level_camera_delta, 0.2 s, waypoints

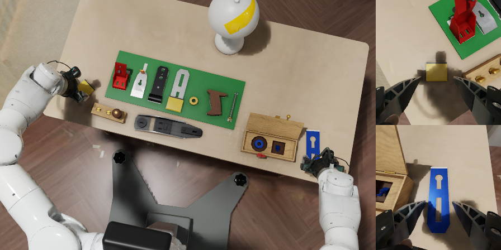R 464 1391 169, 3 86 51, 100 0 -6, 65. L -422 1367 427, 19 96 19, 69 0 -72, 69. Camera 1413, -1 98 21, 100 1 0

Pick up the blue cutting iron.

R501504504500500500501 L500500500500500500501
